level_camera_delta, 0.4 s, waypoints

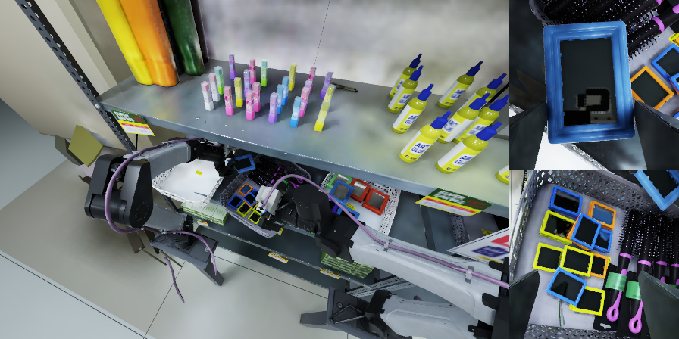R 44 550 295, -70 42 58, 41 -44 80, 87. L -79 589 493, 80 54 26, 23 12 -97, 74. Camera 700, 0 79 62, 100 0 0

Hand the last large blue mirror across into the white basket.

R501504502502501497501 L538478436526543503459
